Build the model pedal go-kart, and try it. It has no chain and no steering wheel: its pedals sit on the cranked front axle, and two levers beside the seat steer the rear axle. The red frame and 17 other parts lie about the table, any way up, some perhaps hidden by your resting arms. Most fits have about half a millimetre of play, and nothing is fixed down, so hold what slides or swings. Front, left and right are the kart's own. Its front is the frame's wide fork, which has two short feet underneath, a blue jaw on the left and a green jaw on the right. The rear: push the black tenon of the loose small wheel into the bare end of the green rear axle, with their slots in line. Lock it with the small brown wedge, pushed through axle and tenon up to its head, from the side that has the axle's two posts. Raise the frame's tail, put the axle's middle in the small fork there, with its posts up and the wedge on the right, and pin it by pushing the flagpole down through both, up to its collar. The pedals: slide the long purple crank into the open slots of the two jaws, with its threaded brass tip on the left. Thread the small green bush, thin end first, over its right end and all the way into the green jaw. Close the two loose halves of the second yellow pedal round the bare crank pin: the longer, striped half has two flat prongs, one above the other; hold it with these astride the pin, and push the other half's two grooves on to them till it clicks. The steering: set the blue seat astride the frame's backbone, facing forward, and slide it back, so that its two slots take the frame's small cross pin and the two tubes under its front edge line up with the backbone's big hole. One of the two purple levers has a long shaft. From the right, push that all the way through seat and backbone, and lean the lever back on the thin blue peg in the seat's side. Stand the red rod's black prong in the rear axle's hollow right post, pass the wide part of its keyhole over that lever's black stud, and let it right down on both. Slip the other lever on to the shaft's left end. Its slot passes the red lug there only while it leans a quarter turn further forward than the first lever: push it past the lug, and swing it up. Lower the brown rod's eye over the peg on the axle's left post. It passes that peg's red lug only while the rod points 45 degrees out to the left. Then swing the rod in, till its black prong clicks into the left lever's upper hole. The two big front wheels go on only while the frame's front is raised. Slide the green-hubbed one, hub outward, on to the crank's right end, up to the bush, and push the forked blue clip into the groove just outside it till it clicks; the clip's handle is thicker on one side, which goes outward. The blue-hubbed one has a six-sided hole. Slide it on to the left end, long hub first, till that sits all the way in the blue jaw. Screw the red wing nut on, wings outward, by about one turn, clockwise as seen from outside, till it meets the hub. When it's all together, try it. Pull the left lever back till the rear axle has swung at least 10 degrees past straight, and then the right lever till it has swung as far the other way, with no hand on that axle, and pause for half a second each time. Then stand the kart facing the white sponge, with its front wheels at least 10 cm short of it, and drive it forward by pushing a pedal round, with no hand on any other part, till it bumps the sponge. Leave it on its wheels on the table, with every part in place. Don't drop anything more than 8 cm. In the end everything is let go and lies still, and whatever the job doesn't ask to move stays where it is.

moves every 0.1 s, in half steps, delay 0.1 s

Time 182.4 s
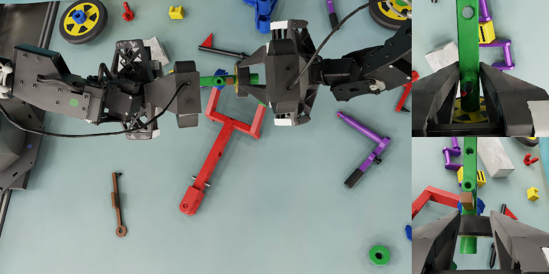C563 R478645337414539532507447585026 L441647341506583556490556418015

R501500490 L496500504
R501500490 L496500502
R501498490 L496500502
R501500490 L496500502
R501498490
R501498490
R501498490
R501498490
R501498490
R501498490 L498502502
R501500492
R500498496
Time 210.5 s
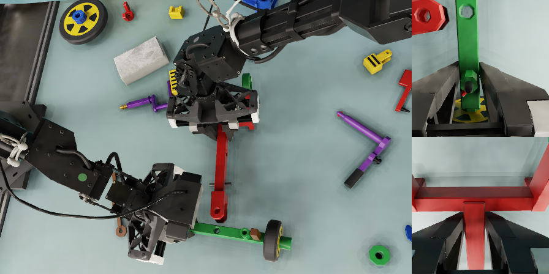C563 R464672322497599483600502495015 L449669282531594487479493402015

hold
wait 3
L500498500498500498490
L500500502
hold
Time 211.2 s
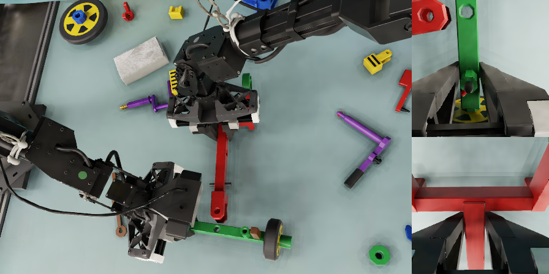C563 R464672322497599483600502495015 L449669282532594486479492402015

hold
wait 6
L502500500498502498490
hold
L502500504
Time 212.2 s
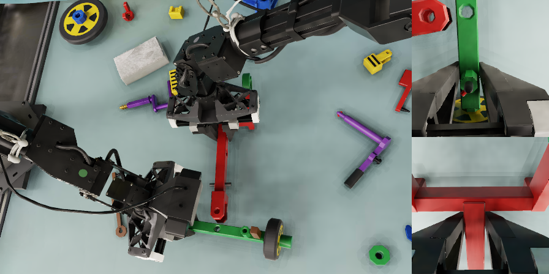C563 R464672322497599483600502495015 L449669282532593485479492403015

L501500506
L501500506
L501500506
L501500508
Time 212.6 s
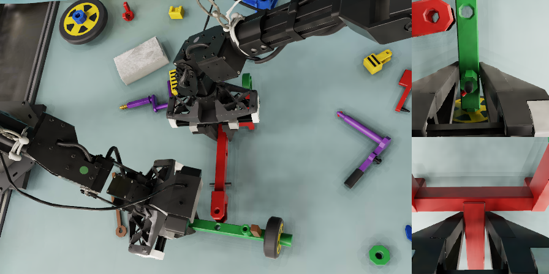C563 R464672322497599483600502495015 L449669283532593485478491403015

L501500506
L501500510
L501500512
L501502516
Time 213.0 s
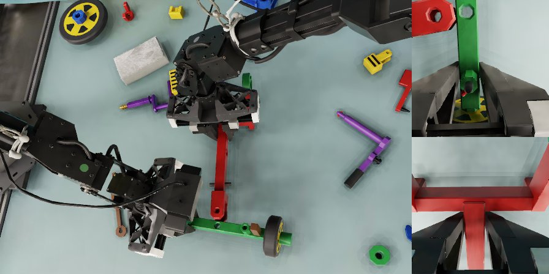C563 R464672322497599483600502495015 L449669283532593484478491403015

L502502518
L502502518
R500502496 L502502520
R497498494 L504502520
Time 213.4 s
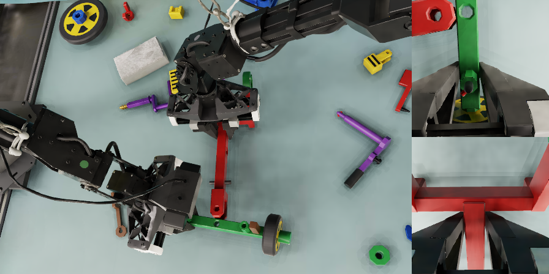C563 R464672323497599483600502494015 L449669284532593484477491403015

R499500494 L504502518
R499500494 L504502518
R499500494 L504502518
R499500494 L506502518
R499500494 L506502518
R499500494 L503502516
R499500494 L505500516
R499500494 L505502516
R499500494 L505500516
R499500494 L503502516
R497498494 L505500516
R499500494 L505500516
R499500494 L503502516
R499500494 L505500516
R499500494 L505500516
R499502494 L505502516
R499500494 L505500508
R497498494 L504498500
R499500494 L504498500
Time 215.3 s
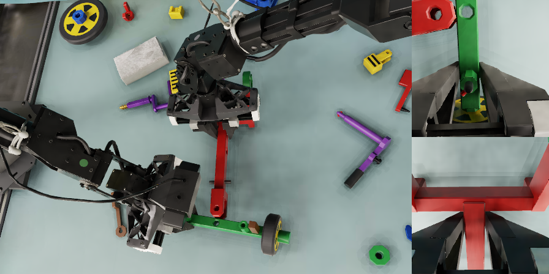C563 R464672323497599483600502494015 L449669285532593484477491403015

R499500492 L504496498
R499500492 L506494497
R499500492 L506492499
R497498492 L506494501
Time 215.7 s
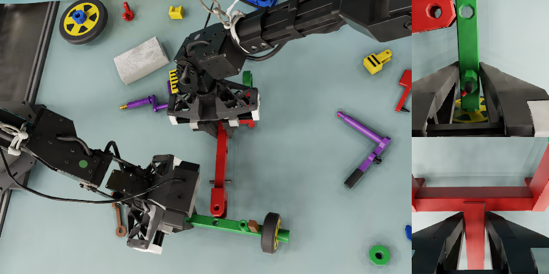C563 R464672323497599483600502494015 L449669285532593484478491403015

R499500492 L506496503
R499500492 L506496505
R499500492 L506496505
R499500492 L507496507
R499500492 L507496511
R499500492 L507496513
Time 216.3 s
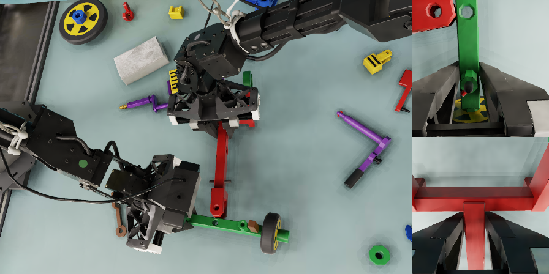C563 R464672323497599483600502494015 L448669285532594484477491403015

R497500494 L507496515
R499502494 L506498518
R497500494 L508498519
R499500494 L508498517
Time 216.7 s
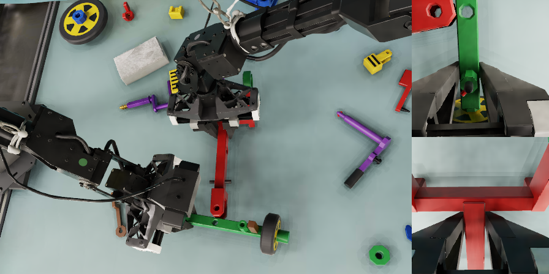C563 R464672323497599483600502494015 L449669285532593484476491403015

R499502494 L508498517
R499502494 L508500517
R499500494 L506500518
R497500494 L508498517
R499502494 L506500518
R499500494 L506500518
R497500494 L506500518
R497498494 L508500517
R499500494 L508500517
R499502494 L508500517
R497500494 L508500517
R497498494 L508500517
R499500494 L508500517
R499500494 L507500515
R499500492 L505500514
R497500490 L505500512
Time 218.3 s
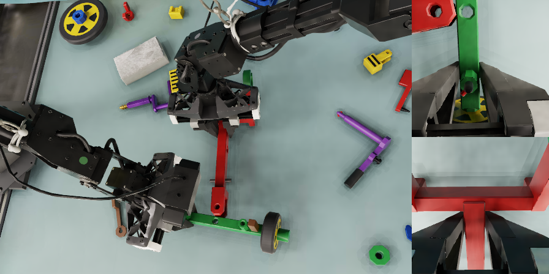C563 R464672324497599484600502494015 L449669285532593484477491403015

R499500488 L505500510
R499500488 L505500512
R497498490 L505500510
R497498490 L505500510
R499500488 L505500510
R497498490 L503500512
R497500488 L505500510
R497500488 L503500510
R497500488 L503500510
R497498488 L503500510
R497500486 L502500504
R497498488 L500500496
R497500486 L497500492
R497498486 L495500484
R497500486 L494500478
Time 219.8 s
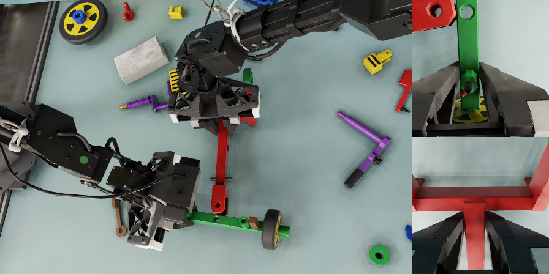C563 R464672325497599484600502494015 L449669286532593484479491403015

R497500486 L492500475
R495498486 L492500477
R495498486 L492500477
R497500486 L492500477
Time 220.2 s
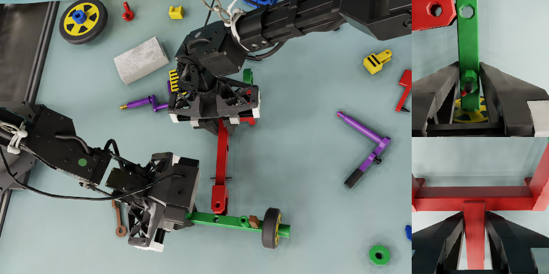C563 R464672325497599484600502494015 L449669286533593485481491402015

R497500486 L492500477
R497500486 L492500477
R497500486 L492500477
R497500484 L492500477
R497500486 L492500479
R497498492 L495500484
L497500490
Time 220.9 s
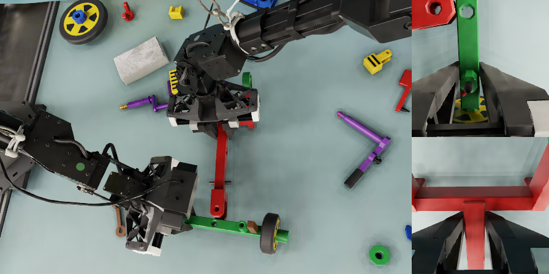C563 R464672323497599483600502494015 L448669284533593485479491403015

L499500492
L499500492
L499500492
L497502492
L499500492
L497502492
L500502500
L503502506
L503502508
L506498505
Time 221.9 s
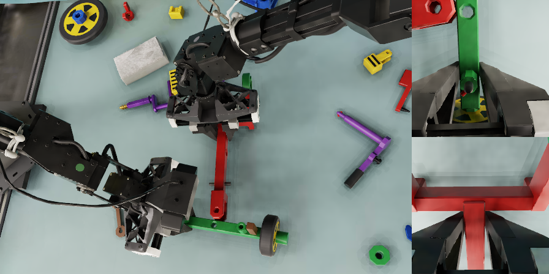C563 R464672322497598483600502495015 L448669284532593485478491403015

L508500503
L510498499502500498490
L514496497
L510498497
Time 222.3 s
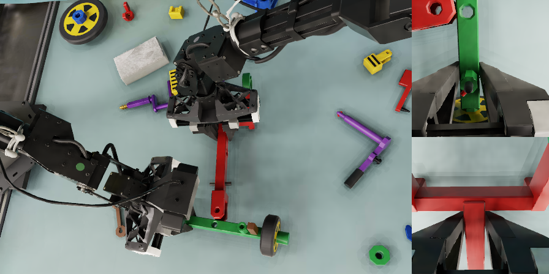C563 R464672322497599483600502495015 L449668284533593485478492403015

R501502506 L506502496
R501502510 L503504494
R501502508 L501504494
R501500510 L501504494
R501500510 L501504494
R501500508 L501504494
R501500508 L501504494
R501500508 L501504494
R501502508 L501504494
R501500506 L501504494
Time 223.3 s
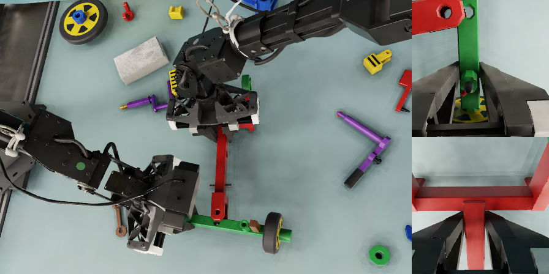C563 R464672321498598483600502496015 L450668284533593486479493403015

R501500506 L499504494
R501500506 L499504494
R500500504 L499502494
R500502504 L499502494
R500502504 L499502494
R500500504 L499502494
R500500504 L499502494
R500500504 L497500494
R500500504 L500500496
R500500504 L500500496
R500502504 L500500496
R500500504 L500500496
R500500504 L500500496
R500500504 L498500496
R500500504 L498500496
R500500504
R500500504 L500500500
L498502504500500500490
L501502506
L499504510500498502490
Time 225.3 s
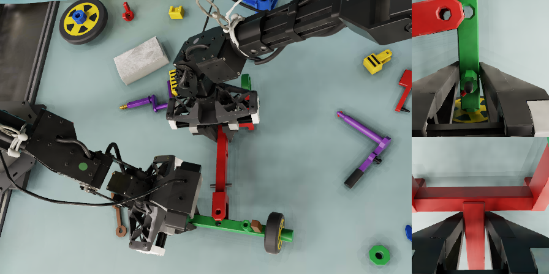C563 R464672322497598483600502496015 L450668284533593485479492403015

L499504512
L499504514
L499504514
R499500494 L497506514500496502490
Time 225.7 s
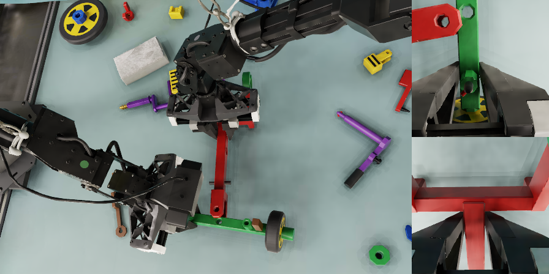C563 R464672323497598483600502493015 L450668285534593485479492403015

R499500492 L497506514
R499500492 L497508516
R499500492 L495508516
R499500492 L495506516
